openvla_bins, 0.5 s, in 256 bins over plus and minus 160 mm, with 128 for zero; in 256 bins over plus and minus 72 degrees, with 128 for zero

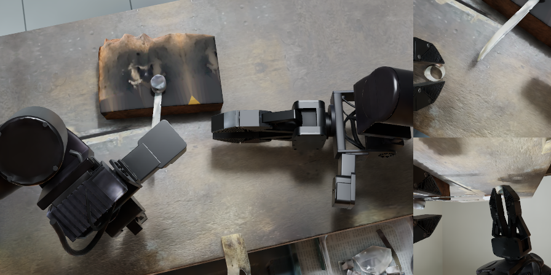R 20 -15 931, -100 1 7, -7 -31 -95, 28. L -123 107 940, 4 15 99, 67 73 -14, 26. Camera 971, 0 -28 -96

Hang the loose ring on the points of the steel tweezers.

128 128 128 128 128 128 72 145 123 118 177 152 100 39
